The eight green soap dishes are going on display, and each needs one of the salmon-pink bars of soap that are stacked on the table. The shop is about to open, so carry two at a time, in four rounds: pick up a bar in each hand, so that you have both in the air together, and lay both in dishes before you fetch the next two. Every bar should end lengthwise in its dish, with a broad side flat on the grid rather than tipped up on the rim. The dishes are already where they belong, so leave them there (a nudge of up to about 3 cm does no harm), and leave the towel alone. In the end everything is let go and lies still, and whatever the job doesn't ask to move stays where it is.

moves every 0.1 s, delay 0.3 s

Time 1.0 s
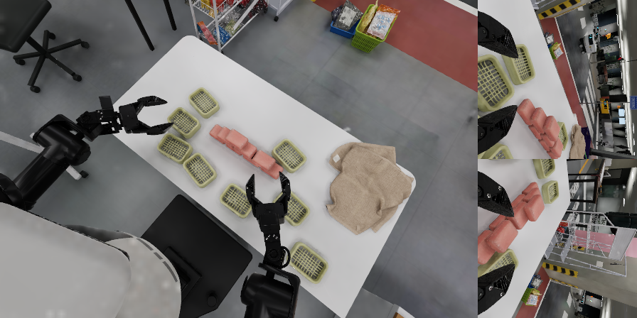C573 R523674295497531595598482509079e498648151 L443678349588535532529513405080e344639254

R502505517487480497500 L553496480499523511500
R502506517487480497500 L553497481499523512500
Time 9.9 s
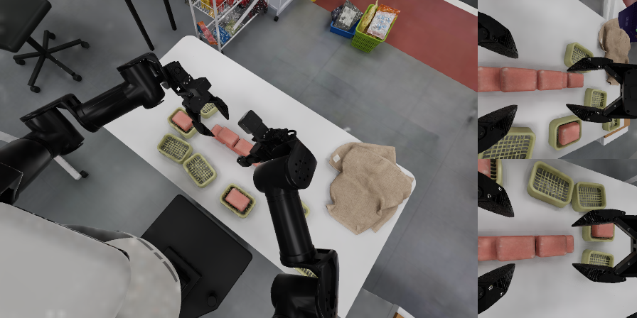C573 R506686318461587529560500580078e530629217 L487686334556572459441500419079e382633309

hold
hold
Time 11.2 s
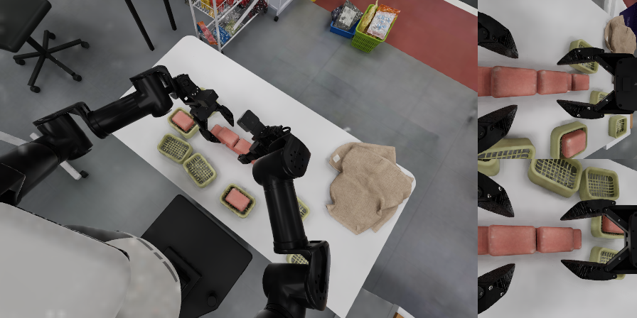C573 R506697322462589527559500581078e526629221 L490697333557572460442500418079e386636307

R500500500500500500485 L500501499500500500485
R500500500500500500485 L500501499500500500486
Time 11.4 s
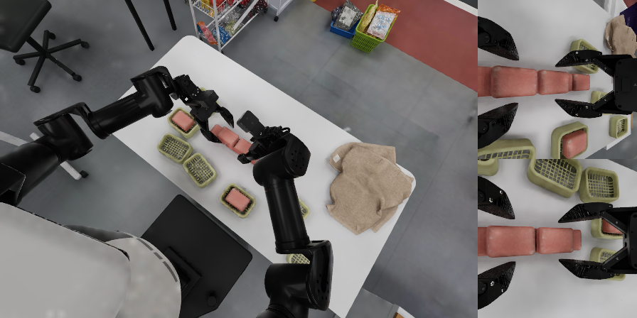C573 R506697322462589527558500581063e527628221 L490697333557572460442500418063e386636306

R500500500500500500485 L500501499500500500486
R500492500 L500493499500500500486
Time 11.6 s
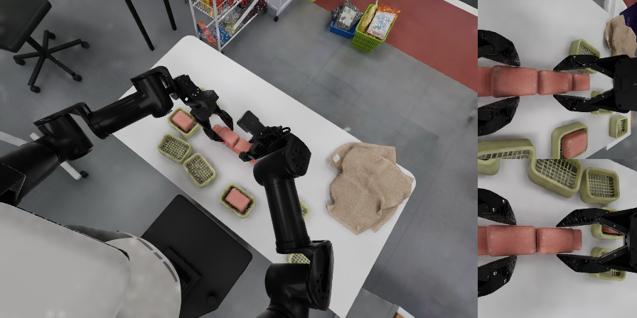C573 R506698322462589527558500581054e527628221 L490697333557572460442500418053e386636306

R500484500 L500485499
R517478499501502500490 L489477487500504499490
R536476498501505500490 L478474475500506499490
R553483496500509500490 L468484465500508500490
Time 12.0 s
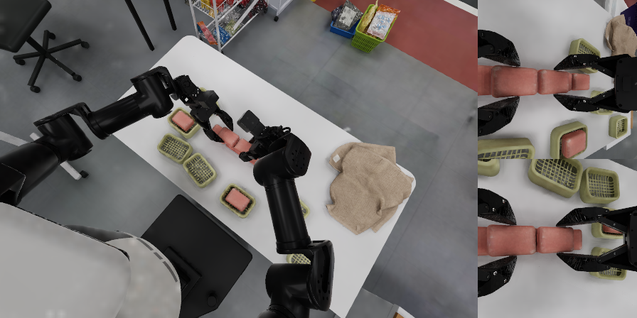C573 R506696321462589527559501581054e528628221 L490696332556572460442500418053e386636306

R555489496501509500490 L465491460500510500490
R558496494500509500490 L462497457500510500490
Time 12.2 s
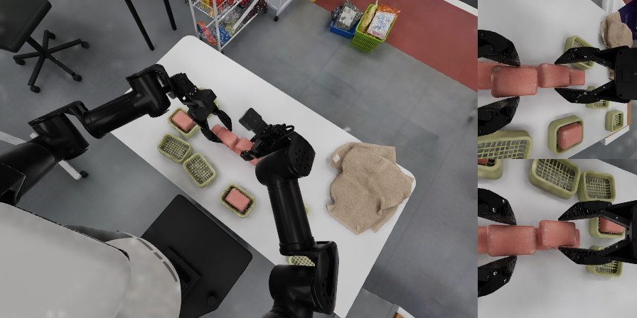C573 R510692321463589527560500580054e530626220 L487691329555572458440500420053e382635306

R559498495500509500490 L463499458500510499490
R550500496501508501490 L468502463500508500490
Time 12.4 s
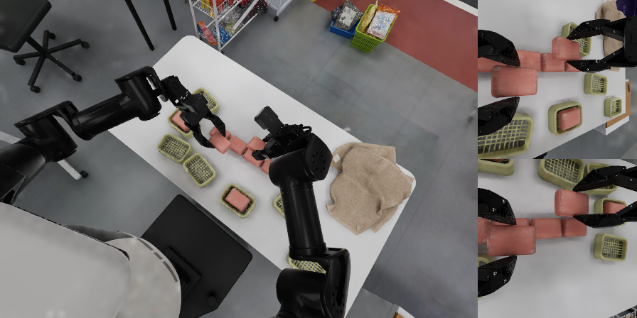C573 R521689320465589530565500576054e533624218 L481689321553572455435500424053e374635305

R543502496501507501490 L473503469500507500490
R528504498500504500490 L482502480500505499490
